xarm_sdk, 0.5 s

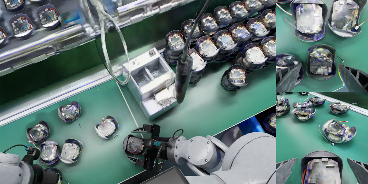R 193 -36 39, 53 66 -54, 79 -62 1, 79. L 208 249 71, 0 0 -100, -48 -88 0, 61. Camera 94 -15 802, 32 -15 -94, -43 -90 0
right.set_servo_cartesian([192.7, -36.1, 38.8, 179.3, -57.6, 52.4])
right.set_gripper_position(808)
left.set_servo_cartesian([207.5, 248.9, 70.6, 180.0, 0.2, -28.4])
left.set_gripper_position(626)

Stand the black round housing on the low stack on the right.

right.set_servo_cartesian([200.3, -26.8, 23.7, 179.5, -58.1, 52.2])
right.set_gripper_position(753)
left.set_servo_cartesian([207.3, 248.8, 70.6, 180.0, 0.2, -28.5])
left.set_gripper_position(639)
